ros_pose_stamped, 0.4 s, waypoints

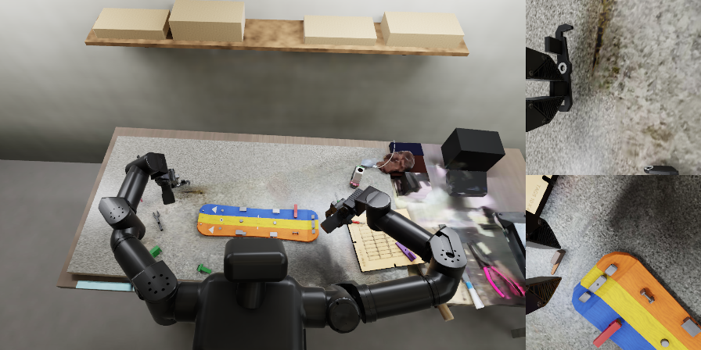R 407 -302 120, 18 12 -98, 71 67 21, 32. L 592 428 47, 32 11 -94, -32 95 1, 17. Camera -151 -37 1344, 53 2 -85, 5 -100 0
right_pose: {position: {x: 0.4065, y: -0.3019, z: 0.1196}, orientation: {x: 0.395, y: 0.912, z: 0.092, w: 0.058}}
right_gripper: {position: 0.0323}
left_pose: {position: {x: 0.5917, y: 0.4279, z: 0.0471}, orientation: {x: -0.157, y: 0.972, z: 0.030, w: 0.171}}
left_gripper: {position: 0.0175}

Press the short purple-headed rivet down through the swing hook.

right_pose: {position: {x: 0.4019, y: -0.3131, z: 0.1213}, orientation: {x: 0.386, y: 0.916, z: 0.089, w: 0.058}}
right_gripper: {position: 0.0335}
left_pose: {position: {x: 0.5916, y: 0.4280, z: 0.0469}, orientation: {x: -0.157, y: 0.972, z: 0.030, w: 0.171}}
left_gripper: {position: 0.0000}
